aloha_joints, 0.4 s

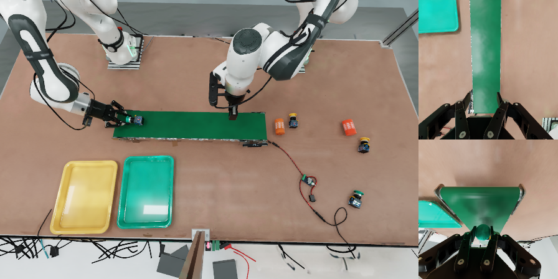R joints -6 13 6 -139 66 130 37, 466 -378 110, 2 71 -70, -100 2 -1, 40. L joints -32 16 -9 -105 3 121 48, 472 115 243, 0 0 -100, -100 1 0, 69. Camera 833 27 927, -32 0 -95, -2 100 0
[-0.567, 0.272, -0.152, -1.838, 0.051, 2.114, 0.836, 0.77, -0.111, 0.223, 0.109, -2.419, 1.151, 2.266, 0.638, 0.45]

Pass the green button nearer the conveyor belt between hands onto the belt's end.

[-0.568, 0.279, -0.152, -1.832, 0.052, 2.114, 0.834, 0.78, -0.116, 0.280, 0.104, -2.382, 1.134, 2.263, 0.620, 0.00]
